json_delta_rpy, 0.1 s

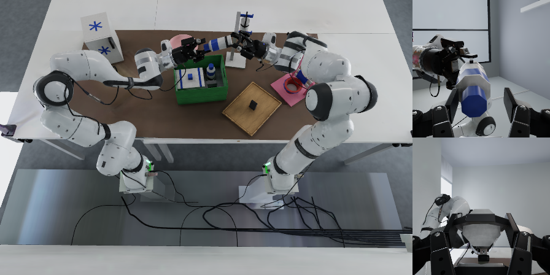R 446 -103 425, -7 88 48, 100 9 -1, 62. L 441 16 395, 10 -92 39, -4 39 92, 61. Camera -310 20 1193, 36 -1 -93, 1 -100 1

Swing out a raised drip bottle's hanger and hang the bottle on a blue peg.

{"right": {"grip": 0.25}, "left": {"position": {"x": -0.1, "y": 2.9, "z": -1.0}}}
